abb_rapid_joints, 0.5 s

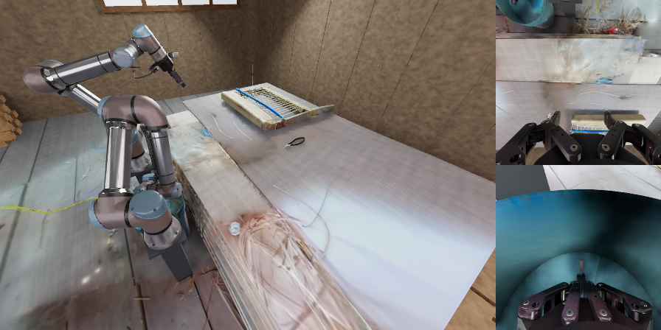R joints 151 -39 148 -173 -91 -1, -30 -63 -103, -20 -38 -90, -89 45 1, 3. L joints 72 -125 113 -103 -81 -14, 380 344 522, 47 2 -88, 0 100 2, 88. Camera 60 -872 919, 41 64 -65, 84 -54 0
T_ROB_R: MoveAbsJ [151.3,-39.2,148.3,-173.1,-90.6,-1.4], vmax, fine, tool0;
T_ROB_R: g_MoveTo 2.6;
T_ROB_L: MoveAbsJ [72.5,-125.4,112.7,-103.4,-81.0,-14.3], vmax, fine, tool0;
T_ROB_L: g_MoveTo 87.6;

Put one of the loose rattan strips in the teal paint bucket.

T_ROB_R: MoveAbsJ [151.9,-30.6,144.8,-177.5,-90.9,-1.1], vmax, fine, tool0;
T_ROB_R: g_MoveTo 0.1;
